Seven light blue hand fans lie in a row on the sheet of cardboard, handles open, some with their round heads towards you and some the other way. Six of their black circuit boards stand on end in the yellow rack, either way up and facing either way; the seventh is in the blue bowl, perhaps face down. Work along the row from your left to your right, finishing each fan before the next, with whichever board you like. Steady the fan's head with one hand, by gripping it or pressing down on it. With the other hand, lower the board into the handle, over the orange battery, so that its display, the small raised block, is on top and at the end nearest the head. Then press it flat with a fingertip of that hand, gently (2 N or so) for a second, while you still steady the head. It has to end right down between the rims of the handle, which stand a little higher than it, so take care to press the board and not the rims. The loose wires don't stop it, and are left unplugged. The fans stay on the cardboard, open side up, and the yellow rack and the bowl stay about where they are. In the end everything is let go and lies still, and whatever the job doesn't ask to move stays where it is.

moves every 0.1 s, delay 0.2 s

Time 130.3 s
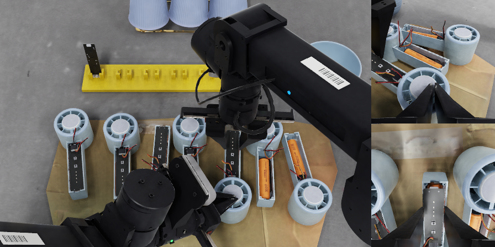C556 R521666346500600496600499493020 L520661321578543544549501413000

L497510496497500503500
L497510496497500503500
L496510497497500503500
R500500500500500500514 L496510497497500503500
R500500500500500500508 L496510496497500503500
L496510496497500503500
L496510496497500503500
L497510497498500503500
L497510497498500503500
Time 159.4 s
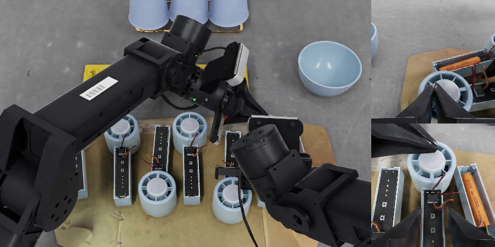C556 R535664339505573568600499493027 L537662357588544481478501402000

R499500497501500500473 L496512502500498504500
R501501499501500500473 L496512503499498504500
R501503501501500500487 L497512502499497504500
R500505502 L497512502499497504500
R501507501 L496512503499498504500
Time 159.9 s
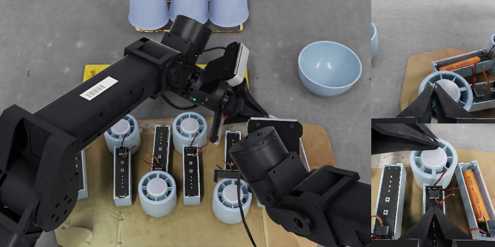C556 R534665338505574568600500493000 L537662357588544481478501402000

R501506500 L496512502499498505500
R501507499 L496512502499498504500
R502509497 L496512503499497504500
R502512496 L496512503499497504500
R503513495 L496512503499497504500
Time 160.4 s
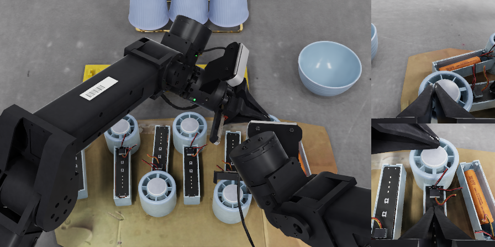C556 R534666339504571570600501493000 L537662357588544481478501402000

R503512494497500499500 L497512503499498505500
R502511493496499499500 L497512503499498505500
R502511493495499498500 L496512502499498504500
R502511493495499498500 L496512502500497504500
R503511493495499498500 L496512503499497504500
